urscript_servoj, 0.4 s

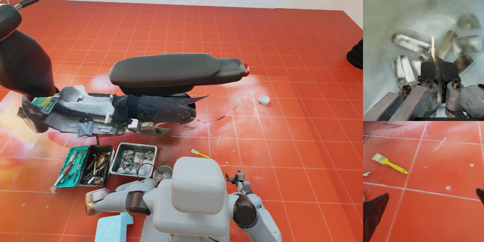R joints -120 49 42 113 33 -2 -8, 303 -334 233, 78 22 -58, 27 -96 0, 101. L joints 69 -33 28 -100 -32 23 -12, 249 214 48, 39 -23 -89, -71 -69 -13, 3. Camera -81 41 1512, 54 4 -84, 7 -100 1
servoj([-2.0923, 0.8622, 0.7413, 1.9752, 0.5673, -0.0423, -0.1310]) # right
rq_move(0) # right
servoj([1.2019, -0.5731, 0.4915, -1.7525, -0.5547, 0.4020, -0.2178]) # left
rq_move(247) # left

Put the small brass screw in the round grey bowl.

servoj([1.1942, -0.6010, 0.4945, -1.7198, -0.5459, 0.3935, -0.2213]) # left
rq_move(255) # left
